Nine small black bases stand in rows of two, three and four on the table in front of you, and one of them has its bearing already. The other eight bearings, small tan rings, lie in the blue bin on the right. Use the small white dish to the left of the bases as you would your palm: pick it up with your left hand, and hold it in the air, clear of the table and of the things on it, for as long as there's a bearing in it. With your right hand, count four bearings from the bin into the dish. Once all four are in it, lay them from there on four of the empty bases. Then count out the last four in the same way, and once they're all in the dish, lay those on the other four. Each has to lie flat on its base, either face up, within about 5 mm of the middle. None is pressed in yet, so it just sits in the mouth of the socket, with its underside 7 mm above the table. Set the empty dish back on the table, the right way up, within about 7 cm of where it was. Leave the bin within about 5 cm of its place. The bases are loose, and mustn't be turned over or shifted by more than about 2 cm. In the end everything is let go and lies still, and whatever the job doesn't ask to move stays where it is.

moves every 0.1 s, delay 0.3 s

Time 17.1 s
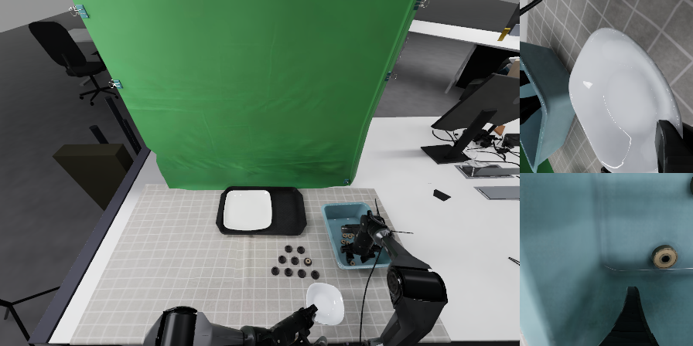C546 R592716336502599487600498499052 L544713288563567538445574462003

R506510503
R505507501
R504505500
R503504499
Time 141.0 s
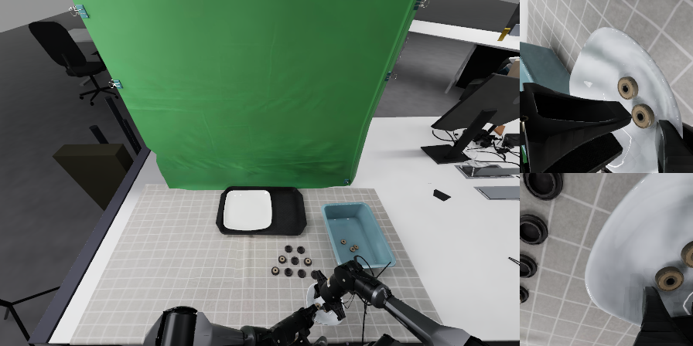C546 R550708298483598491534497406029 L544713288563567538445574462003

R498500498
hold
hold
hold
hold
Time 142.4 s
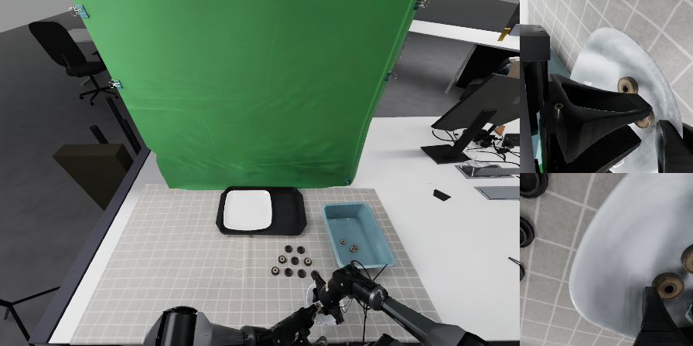C546 R549713296483598490533496406029 L544713288563567538445574462003

R500507500
R500506500
R500503500
hold
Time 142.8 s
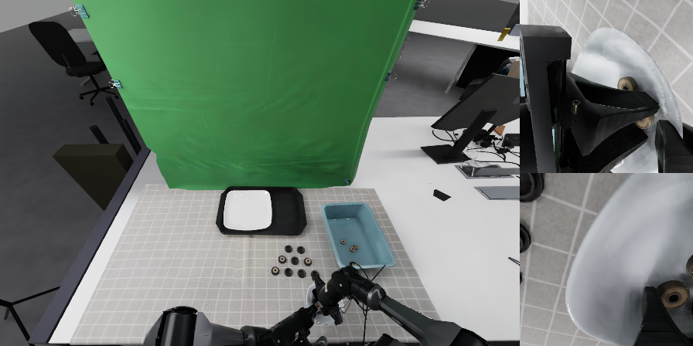C546 R549715296483598490532496405029 L544713288563567538445574462003

hold
R501501500500499499481
R501501500500499499480
R501501500500499499489
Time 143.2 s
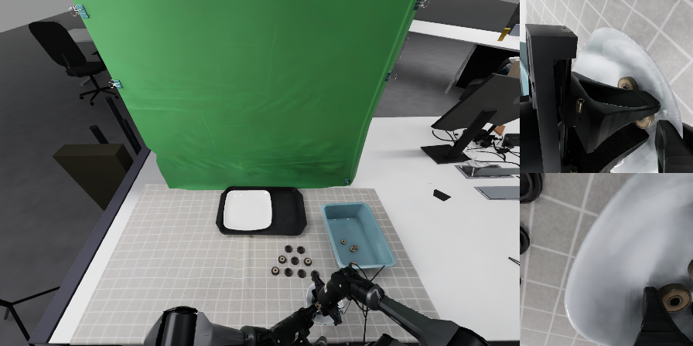C546 R549715296483598490532496405029 L544714288563568538444574462003

R501501500500499499489
R501501500500499499489
L501498500
hold
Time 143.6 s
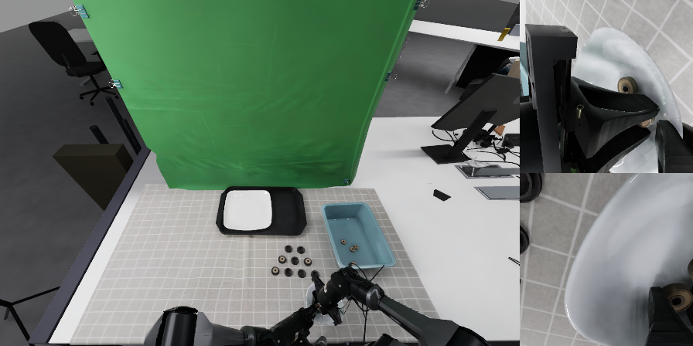C546 R548715296483598490532496405021 L544714288563568538444574462003

L501498500
L501498500
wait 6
R500493501
R500486501
R497475504501500499490
R494466508
R486467519502501499490
R481473527
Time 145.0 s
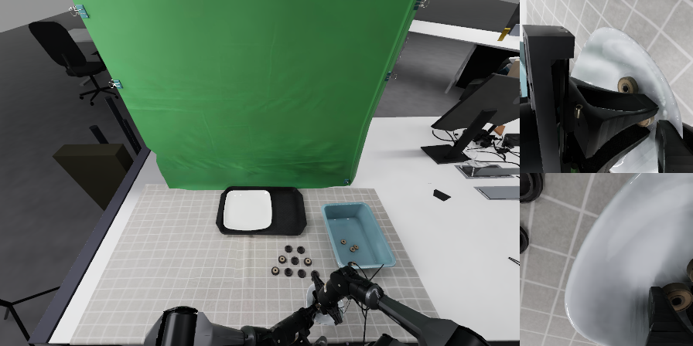C546 R549714296485598489534494406021 L544714288563567538445574461003

R483483523501501499490
R482490524
R479493527500500498490
R478494529
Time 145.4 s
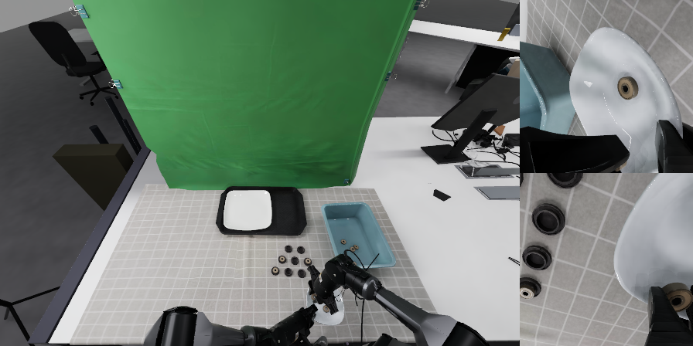C546 R544705304487599491533496406021 L544714288563567538445574461003

R477497532501501499490
R476500533501501499490
R477502531
R479510528501500499490
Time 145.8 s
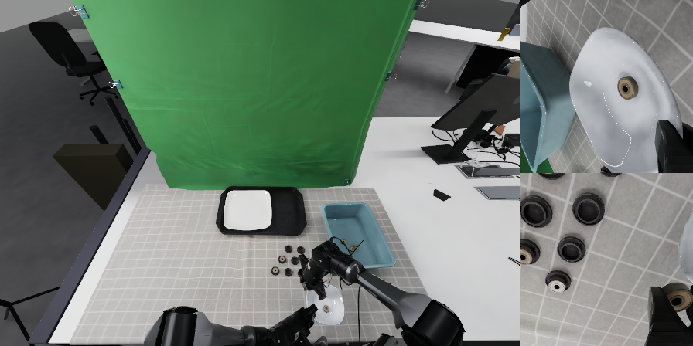C546 R537705313489599491533495406021 L544714288563567538445574461003

R481516525501500498490
R482518523
R486510517
R489508514
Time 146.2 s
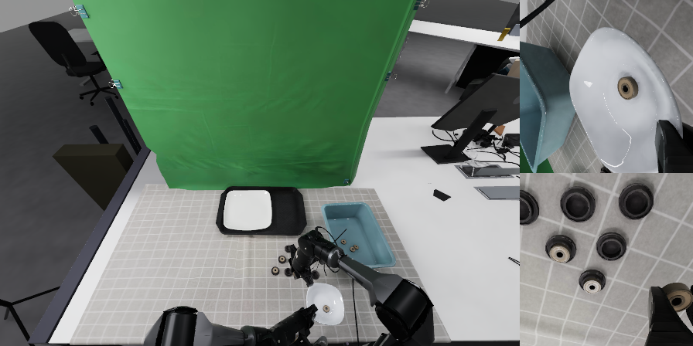C546 R531710322493599490533493406021 L544714288563567538445574461003

R490508512503501501490
R491510511
R492508510
R492505509502501501490
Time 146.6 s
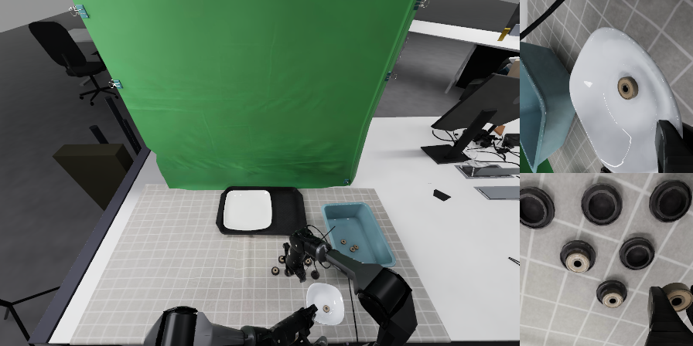C546 R528716326495599491533493406021 L544714288563567538445574461003

R493500507
R495496505
R496494503
R496494503
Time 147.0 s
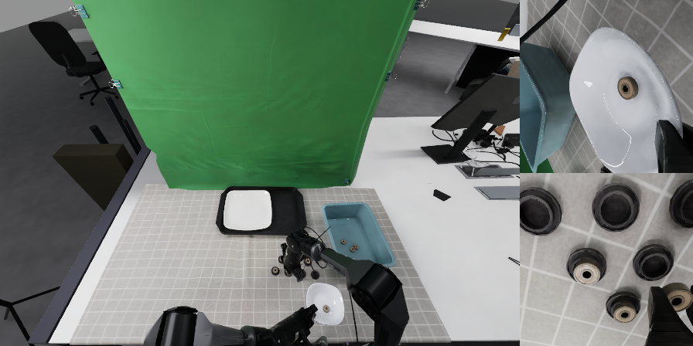C546 R526720329496600492533493406021 L544714288563567538445574461003

R496493503
R496494503
R497497503
R498501503
R500504502
R502506501
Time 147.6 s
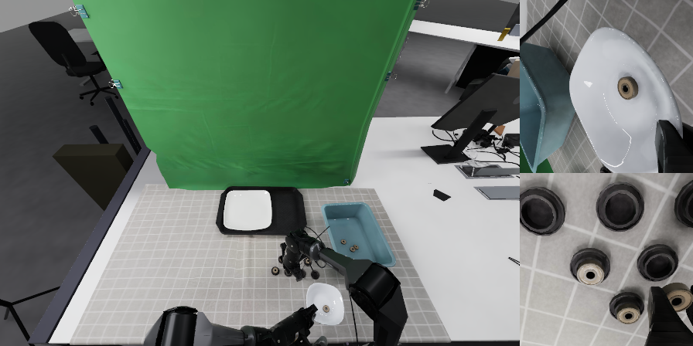C546 R526720329495600492533494406021 L544714288563568538444574461003

R503508500
R504507498
R504506497
R504505496
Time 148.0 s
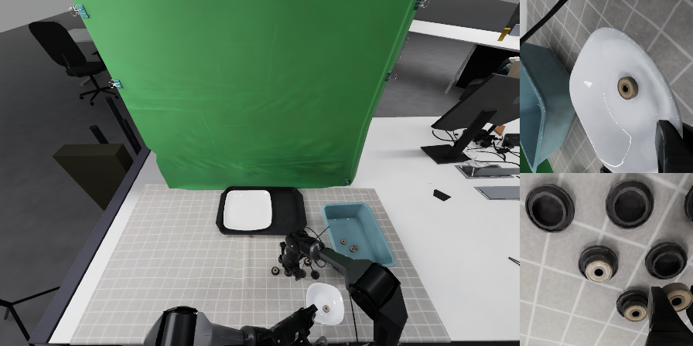C546 R525721330494600494532497405021 L544714288563568538444574461003

R504504497
R504504497
R503503498
R502502498
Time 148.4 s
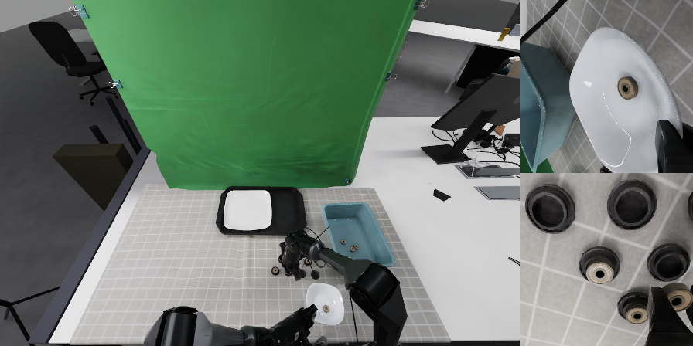C546 R525721330494600494533496406021 L544714288563568538444574461003

R501501499
hold
hold
hold
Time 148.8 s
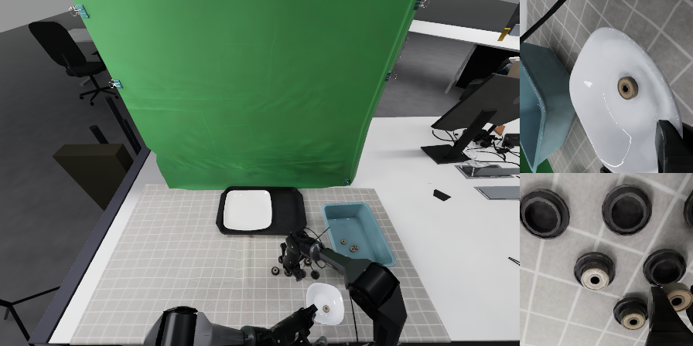C546 R526722330495600493533495406021 L544714288563568538444574462003

R501506500
R502512501
R503513501
R502512501
R501508501
R500505501
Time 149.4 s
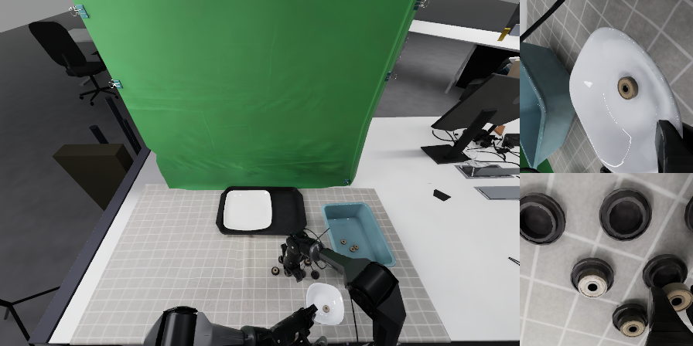C546 R527725330495600493533495406021 L544714288563568538444574462003

R500503501
hold
hold
hold
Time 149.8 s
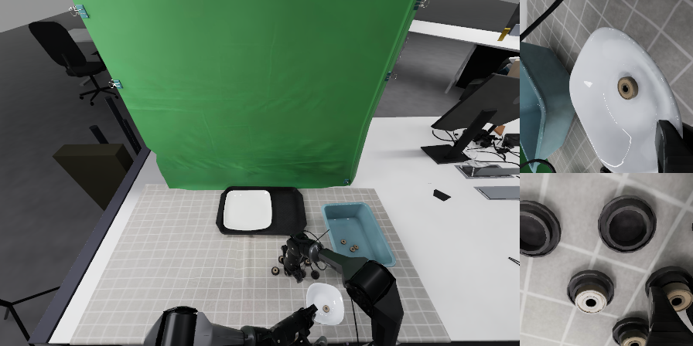C546 R527727330495600493533495406021 L544714288563568538444574462003

R500500500500500500519
R500501500500500500519
R500501500500500500513
hold
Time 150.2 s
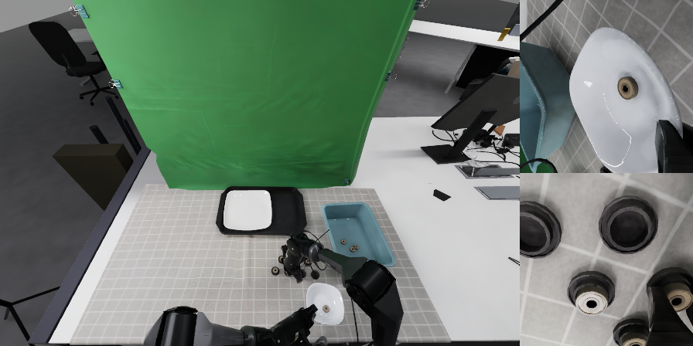C546 R527727330495600493533495406026 L544714288563568538444574462003

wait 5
R500496500
R500493500
R500487500
R500481501
R501472500501493500490
R501465500502487501490
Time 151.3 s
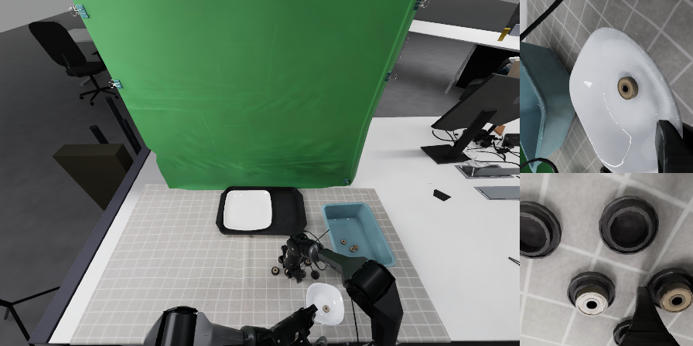C546 R527727330495600493533495406038 L544714288563568538444574462003

R507459493502481501494
R513456486501479501500
R521457477501479501500
R526460470501479500500
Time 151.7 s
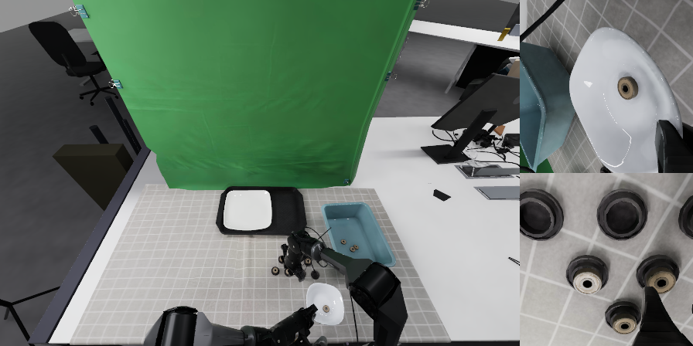C546 R528720328495600492543494410029 L544714288563568538444574462003

R530471466500479499500
R531479464500480499500
R524487475500485499500
R523492475501485499500
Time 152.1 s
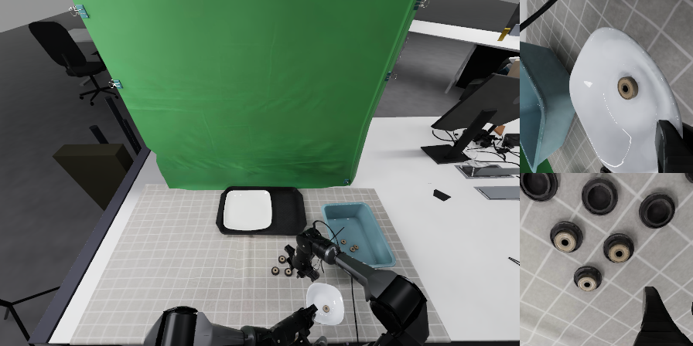C546 R534707321495599491562496422029 L544714288563568538444574462003

R525496474501483499500
R528498470501480499500
R527499471501479500500
R525499474501479500500
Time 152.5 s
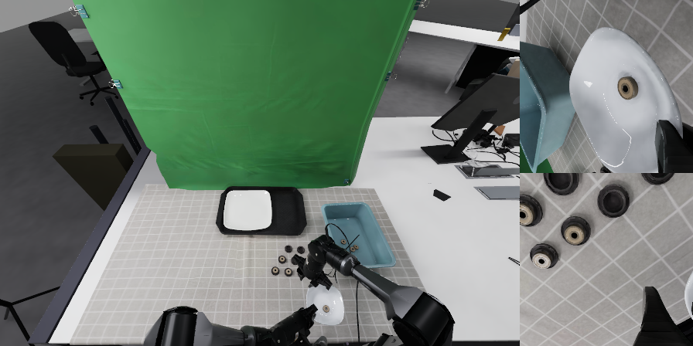C546 R541705311496599490575496434029 L544714288563568538444574462003

R523500476501479500500
R516499485501485499500
R515499487501485499500
R514498488501484499500
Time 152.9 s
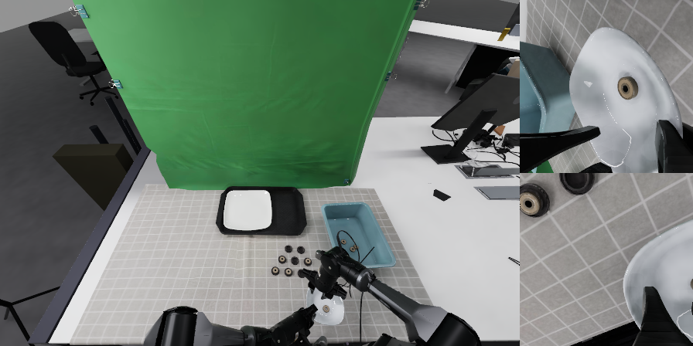C546 R549705302497599489588497452029 L544714288563568538444574462003

R512498489501486499500
R511498490501485499500
R511499491501485499500
R509499492501487499500
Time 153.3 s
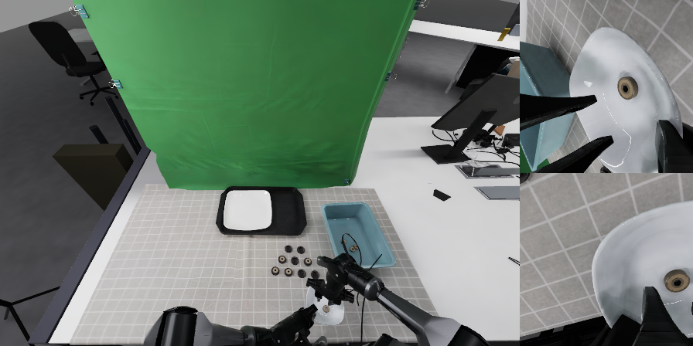C546 R552706298499599489594498467029 L544714288563568538444574462003

R507498495500491499500
R504497498500495499500
R503500498
R502503498
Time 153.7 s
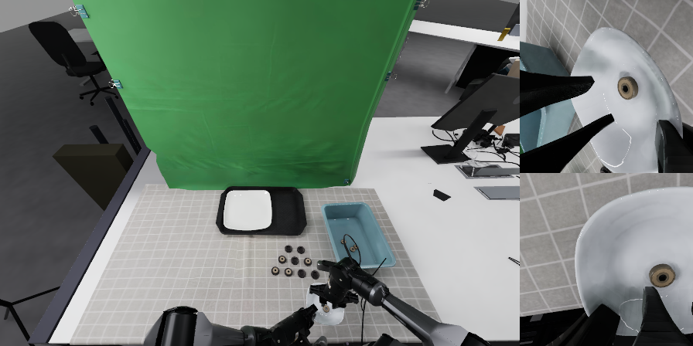C546 R554706296500599489598498479029 L544714288563568538444574462003

R501505498
R499506499
R498506500
R499504500
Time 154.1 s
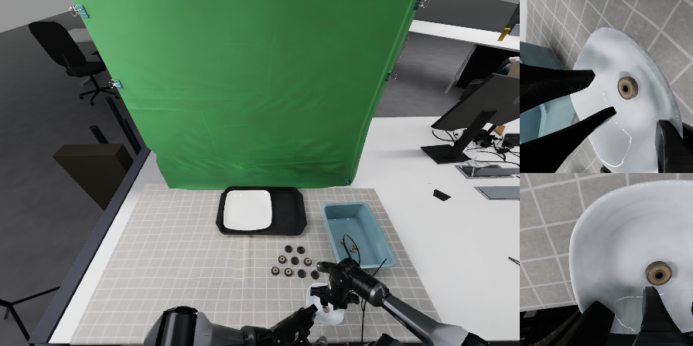C546 R555707295501599488598497481029 L544714288563568538444574462003

R499502500
hold
hold
hold
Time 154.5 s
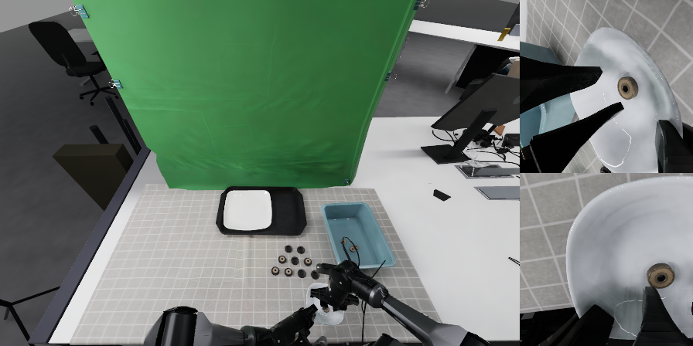C546 R554708295500599489598498481029 L544714288563567538444574462003

R499507501502496499500
R499511500502493498500
R499514500503492498500
R500509501502493499500
R500508501501495500500
R500507502
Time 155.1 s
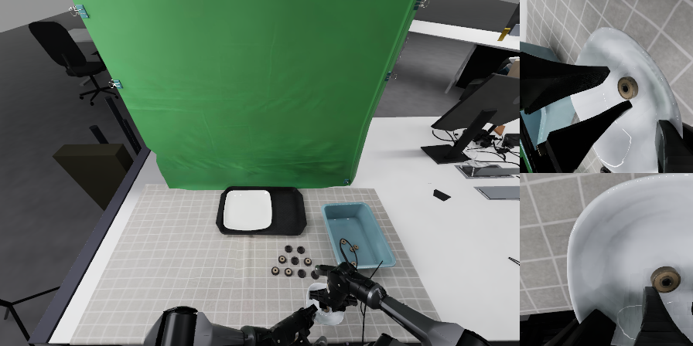C546 R554711294502599490599497485029 L544714288563567538444574462003

R501509501
R500506501
R500506501
R500506501
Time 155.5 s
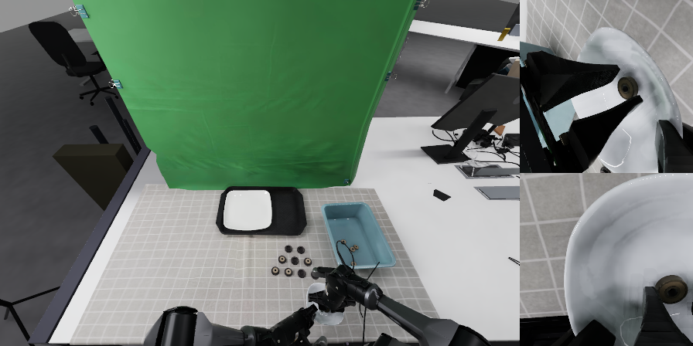C546 R554714294502600491599497489029 L544714288563567538444574462003

R500505500
R500503500
R501502500
hold
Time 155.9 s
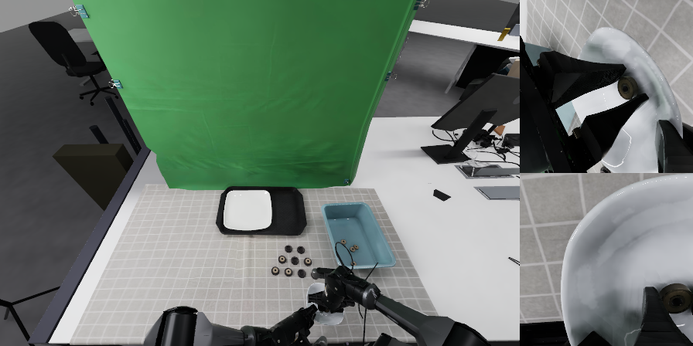C546 R553715294502600491599497489029 L544714288563568538444574462003

R501501500500500499480
R501501500500500499480
R501501499500500499489
R501501499500500499489
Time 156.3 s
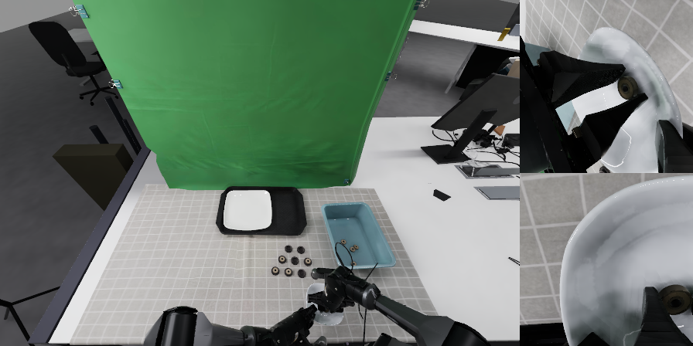C546 R553716295502600492599497489021 L543714288563568538444573462003

R501501500500500500489
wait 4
R501494499
R500486499
R497475506501500500490
R494463514
R487462527504500501490
R484466534505500502490
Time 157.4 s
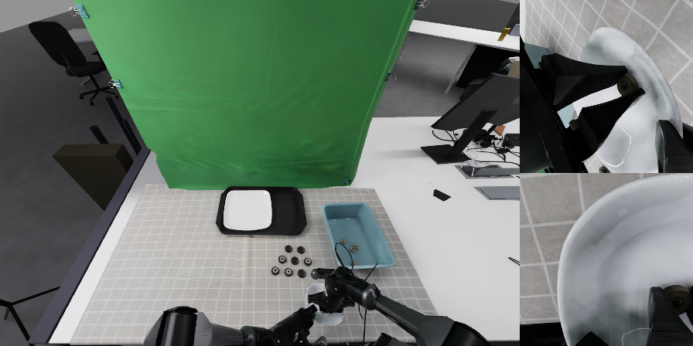C546 R554714294504599490599495490021 L544714288563568538444574462003

R485474534505501502490
R484482537504501501490
R483487540503500501490
R482490544503500501490
